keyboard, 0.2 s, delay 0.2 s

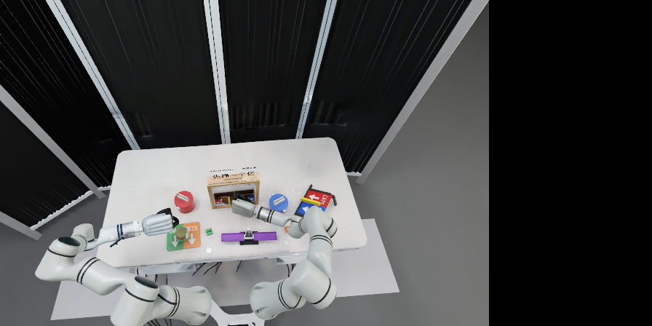R -36 1175 586, -6 67 74, -100 0 -8, 7, tips -13 100 102, -31 110 130, -29 87 77, -41 86 60, -60 81 54. L -324 1069 447, 7 85 52, 99 0 -14, 20, tips 16 95 109, 41 112 136, 36 84 80, 49 85 63, 64 81 53. Camera 1233, -1 83 55, 100 1 0

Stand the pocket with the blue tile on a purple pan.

R> d1 r2 s10 x7 L> x2
